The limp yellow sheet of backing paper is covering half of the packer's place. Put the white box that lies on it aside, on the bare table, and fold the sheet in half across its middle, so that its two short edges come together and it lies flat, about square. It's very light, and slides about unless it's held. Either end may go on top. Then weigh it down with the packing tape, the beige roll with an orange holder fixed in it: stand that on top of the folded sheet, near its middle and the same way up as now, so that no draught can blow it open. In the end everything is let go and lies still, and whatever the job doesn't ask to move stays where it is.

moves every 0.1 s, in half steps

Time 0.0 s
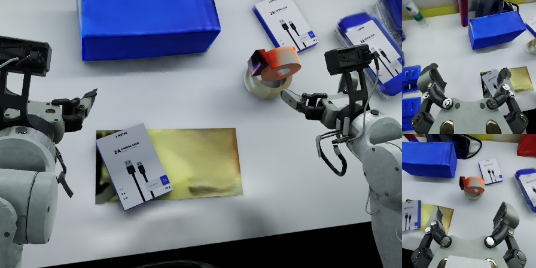C568 R589670337474560576595502530121e625663219 L476662321504558581600497497120e450649198

R490512488492500503487 L517518492494498499500
R477524477481500507487 L537534483488496500500
R457538462468500514467 L569558471480492499500
R446548452461500517474 L588574464476490499500
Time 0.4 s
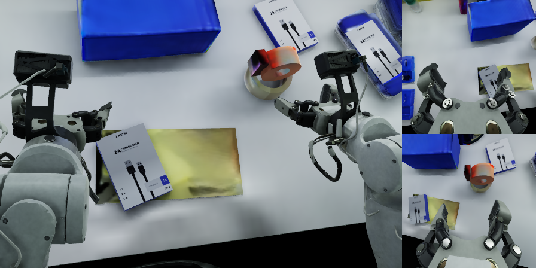C568 R584677331471570565595513528092e622663221 L484671316499566575600498504120e454651200

R441552449459498516460 L598582461472492498500
R443554449457498516473e493502523 L596582461472492498500
R443552449457500518460e502500527 L596580463474492498500
R449554448457500516473 L596584461472492500500
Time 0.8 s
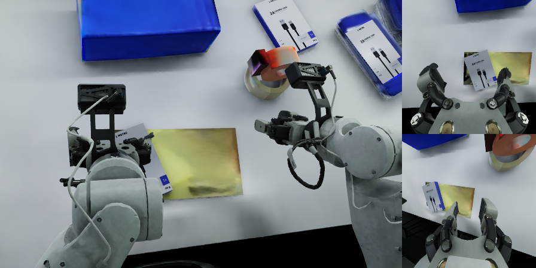C568 R572688319461583540592534521043e620664225 L502688308493580559599499512120e465656205

R447560448455498516460 L577582471478494499500
R443564447455498516473e507498525 L558580478484496500500
R459570462468500512476e522496515 L526562488492496501500e547510484
R479578477481500503489 L511544493e538508477
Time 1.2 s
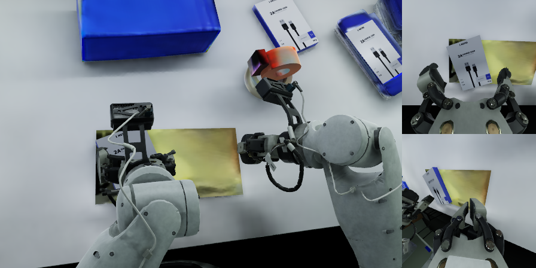C568 R563701311452586518588547510001e620663228 L512701305492585552599500515120e475658206

R492560487490500501500 L501524494
R495538491e526496504 L499510496
R499518496e527494506
R505510497
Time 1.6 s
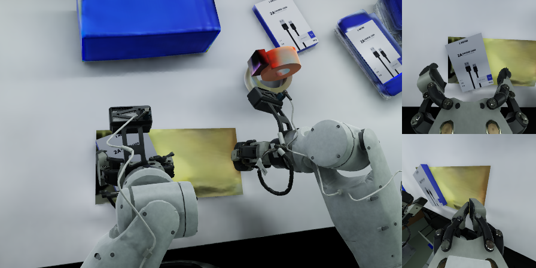C568 R562708309452586515588547509000e623663228 L512703304492585552599500516120e477659205

hold
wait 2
R502522502 L500510498492494499500
R505544505 L502518498484488498500
R502542500 L501532504479480495500
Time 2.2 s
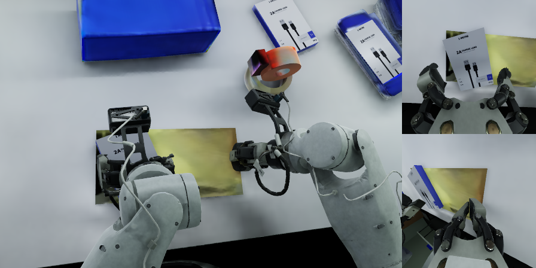C568 R562712310452586515588547510000e622663228 L512706303491589546598500520120e479659207

R500528498e521496505 L501546506473472492500e569502538
R498518498e527494508 L499546506480482495500e566502519
R504518499 L504542503490492497500
R502512498 L498530500
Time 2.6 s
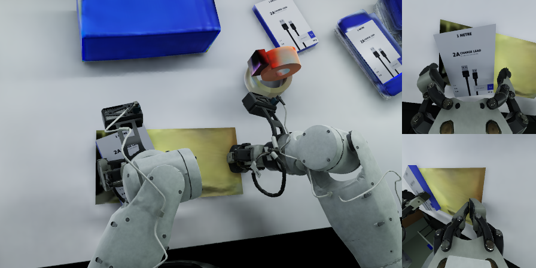C568 R562716310451586515587548509000e625662230 L513715304489594532595500532120e489659211

R502512498 L500518498
R502512498 L500508500500500500466e519500493
R503510496e512496502 L500504500500500500466e517500492
R505510497e512496502 L500502498500498500476
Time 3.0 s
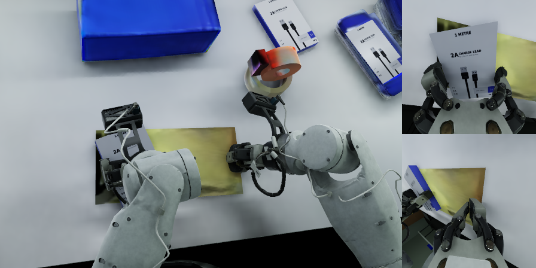C568 R562716311451586515587548509000e626662230 L513717304489594532595500532108e492659210

R505510497 L500502498500500500478
R505510497 L500502498500500500479
R505510495 L498502498500500500479
R505510495
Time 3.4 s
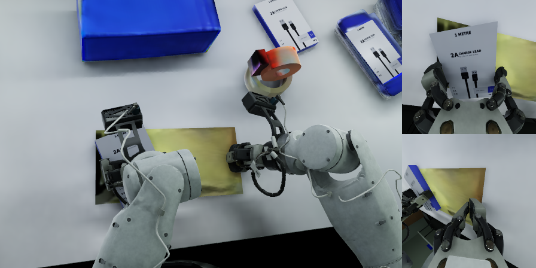C568 R562716311451586515587548510000e626662230 L513717304489594532595500532108e492659210

R505510497
R505510497
R505510495
R505510495
R505510497
R505510497
R505510495
R505510495 L498494498
R505510497 L496490497
R505510497 L463486491500498500490
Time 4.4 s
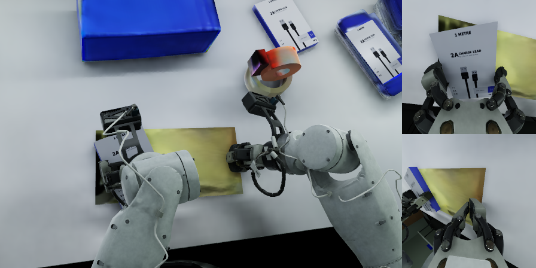C568 R562716311451586515587548510000e626662230 L512717303489594531595500532108e491660210

R505510495 L430482484500494500490e482502469
R505510495 L404488478502492502490e474500458
R505510495 L397496471502490500490
R505510495 L393494473502490500490
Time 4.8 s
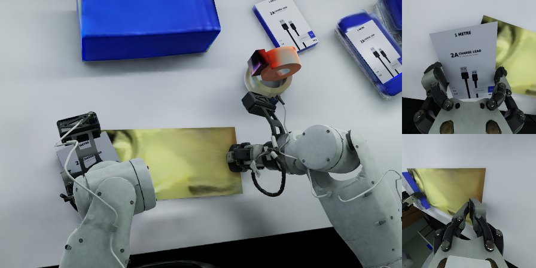C568 R562716311451586515587548510000e626662230 L493715297488595530593500537108e484659201

R505510495 L391492472502490502490
R505510495 L393494475504490503490
R505510495 L393496473502492500490
R505510495 L416498480502494500490
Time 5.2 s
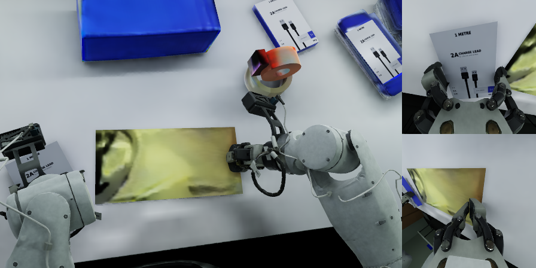C568 R562716311451586515587548510000e626662230 L472715290486595529591500542108e476658194

R505510495 L437500489504496503490
R505510495 L468502495
R505510495 L480502499e478494497
R505510495 L493500503500500500514e484496502
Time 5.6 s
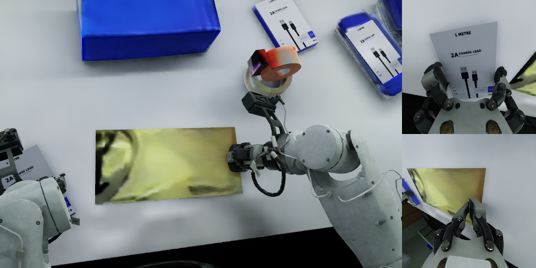C568 R562716311451586515587548510000e626662230 L466716289486594530590500543108e473657191

R505510495 L497498504500500502513
R505510495 L503494507502500500510
R505510495 L503494508
R505510495 L501494508
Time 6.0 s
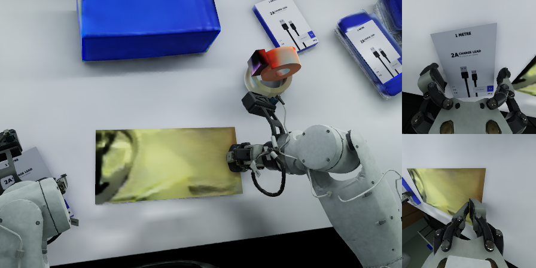C568 R562716311451586515587548510000e626662230 L465717288485595529590501543119e472656191

R505510495 L501494508
R505510495 L501496506
R505510495 L501496504
R505510495
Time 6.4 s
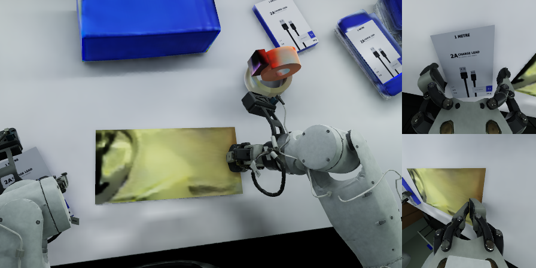C568 R562716311451586515587548510000e626662230 L465716289486594530590500543119e472656191

R505510495
R505510495
R505510495
R505510495
R505510495
R505510495
R505510495 L500476500
R505510495 L500452500
R505510495 L533444521497514495466
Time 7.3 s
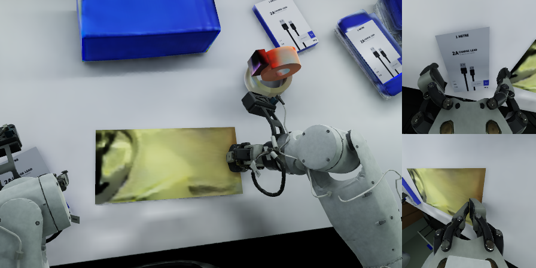C568 R562716311451586515587548510000e626662230 L467710289487595529591500542114e470656194

R505510495 L572448536491530491466
R505510495 L598466552490538486460e410476594
R505510495 L601486557490542486460
R505510495 L576514545491534495460
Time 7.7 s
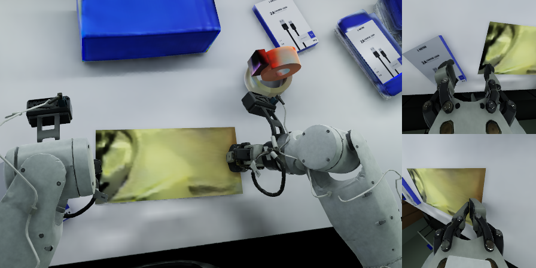C568 R562716311451586515587548510000e626662230 L486705299504597523598492517057e459653209

R505510495 L571530538495522495462e498490570
R505510495 L550534521496510497477e494490546
R505510495 L516528512498504502490
R505510495 L504518503
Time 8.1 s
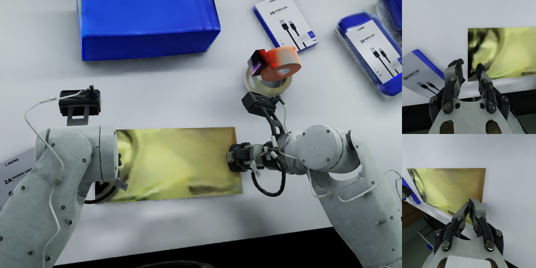C568 R562716311451586515587548510000e626662230 L495710303507598521599490510027e459652218

R505510495 L502508498
R505510495
R505510495
R505510495
R505510495
R505510495
R505510495
R505510495 L500504500
R505510495 L502508500
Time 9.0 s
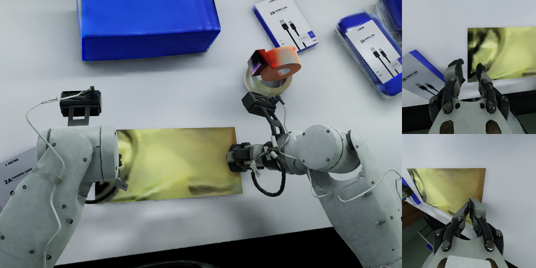C568 R562716311451586516587548510000e626662230 L495711303508598520599490510027e459652218

R505510495 L502512498
R505510495 L502514498e479488509
R505510495 L501512496e472484510
R505510495 L492510501
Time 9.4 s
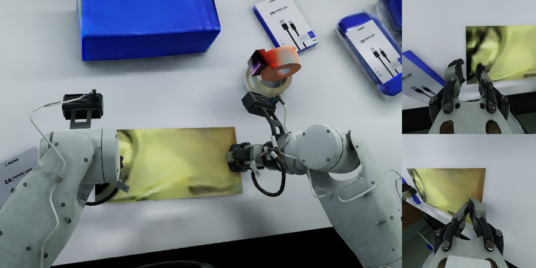C568 R562716311451586516587548510000e626662230 L496714303508598520599490510027e456651219

R505510495 L498512502
R505510495 L498514500
R505510495 L500514498e485490508
R505510495 L501516496e482488510
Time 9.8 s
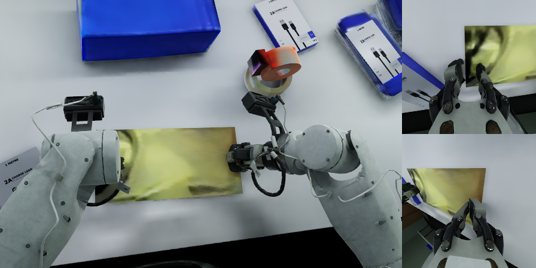C568 R562716311451586516587548510000e626662230 L497716303509597521599489510027e456650220

R505510495 L492514501
R505510495 L500500500500500500500
R505510495 L500500500
R505510495 L498500500
R505510495
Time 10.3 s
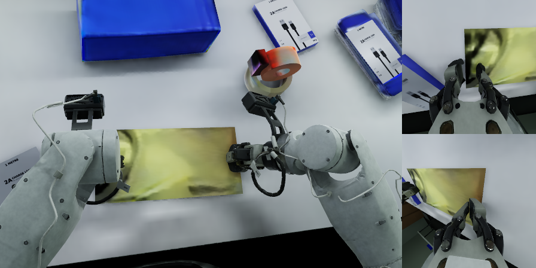C568 R562716311451586516587548510000e626662230 L497716304509597521599489510027e455649221

R505510495 L498500498500500500473
R505510495 L498500498500500500473
R505510495 L500500498500500500485
R505510495 L500500498500500500492
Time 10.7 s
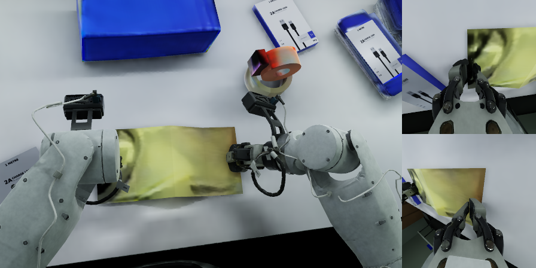C568 R562716311451586516587548510000e626662230 L496716304509597521599489510008e454649221

R505510495 L500500498500500500492
R505510495 L500500500500500500492
R505510495
R505510495
R505510495
R505510495
R505510495
R505510495
R505510495
R505510495
R505510495 L496476499501500494492
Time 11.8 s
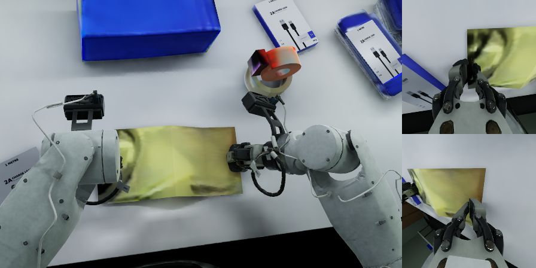C568 R562716311451586516587548510000e626662230 L497715303510597521599488510008e454649220

R505510495 L494454499500498488492
R505510495 L504420503503498478492
R505510495 L518398505504500470492e458474496
R505510495e518494505 L539394510505500466492e465476503
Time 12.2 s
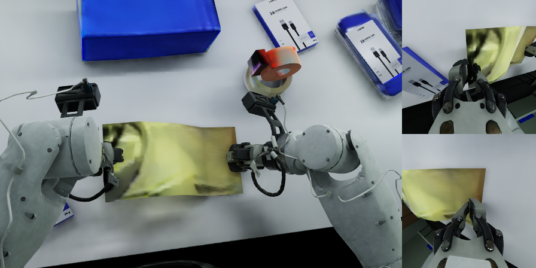C568 R562716311451586516587548509000e627662230 L500699303528594521595470510008e449646219

R505510495e520494505 L551400513507500467492
R505512495 L575414513506500473492
R505510495 L587426512503498478492e509496534
R505510495 L603440513504502488492e515492553
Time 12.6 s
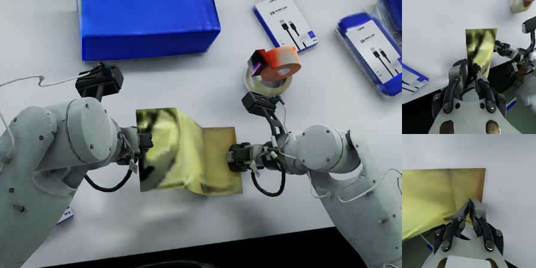C568 R562716311451586516587548510000e629661231 L516683305544587523588453511008e450646224

R505510495 L603456515
R505510495e514496504 L616476510
R505510495e516494504 L618490511
R524494489 L614514510
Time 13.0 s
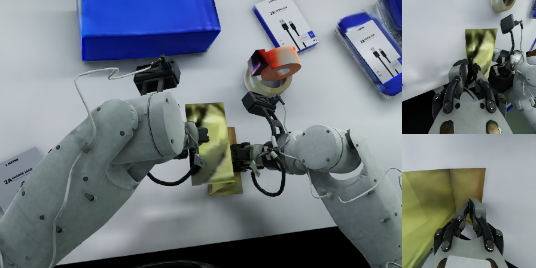C568 R562716310451586515587548509000e632660231 L538680308544586524588453509008e461647235

R543476484 L611528512
R577456471 L602550508497500504492
R598442461 L596562508499500508492
R585414470e591454471 L580572505498500512492
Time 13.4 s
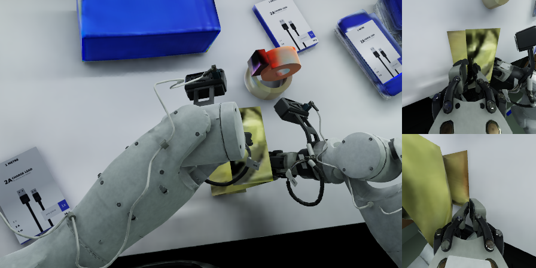C568 R577706304451586514587548508000e643656227 L558690310541588524589456510008e477649240

R557386482e583448500 L566576501496502516492
R543376512507486495514 L548578503498500516492
R538384532511476492510 L538576503498500514492e570506492
R527418566516464488524e537446598 L522572499498500512492e561506486
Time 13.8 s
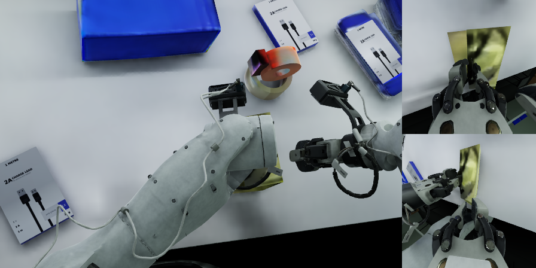C568 R585686305453587512588545517010e654647232 L567704311532592524593465509008e490650242

R516452585518452484517e520444616 L517568492495500509492
R517474593517450480528 L505548497497500508492
R513476593517450480519 L502530498499500506492
R511478594517450482528e491430604 L502514500
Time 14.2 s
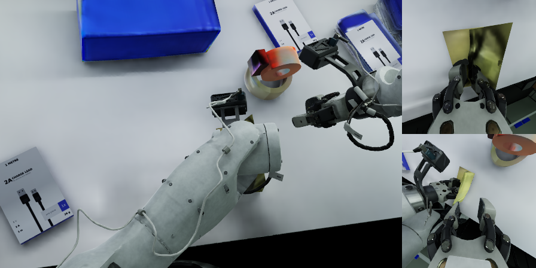C568 R588679324461592505576529558046e655636256 L569714311527594523595470510008e496650241

R513478593515452480520e486424597 L500506498e514504490
R515476593515452480529 L496506499e510504489
R509474592517450482519 L499506494
R509476592517452482528 L497506495
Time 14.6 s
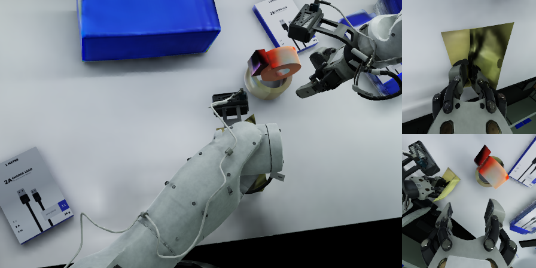C568 R591675342472596504552512585081e649623274 L570714311527594523595470510008e498650240

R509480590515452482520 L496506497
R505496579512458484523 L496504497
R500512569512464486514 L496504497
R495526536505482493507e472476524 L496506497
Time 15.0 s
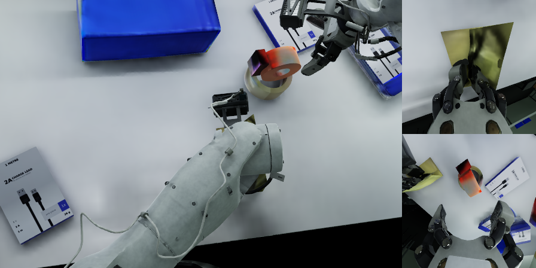C568 R591676357481598506526500597108e639617283 L570714311527594523595470510008e498650240

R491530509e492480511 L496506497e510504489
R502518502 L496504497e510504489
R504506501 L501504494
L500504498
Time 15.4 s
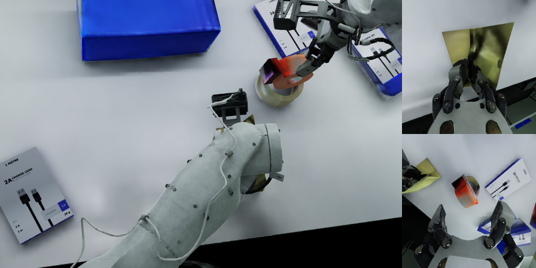C568 R591679358482598505526500597108e638614285 L569714311527594523595471510008e499651238

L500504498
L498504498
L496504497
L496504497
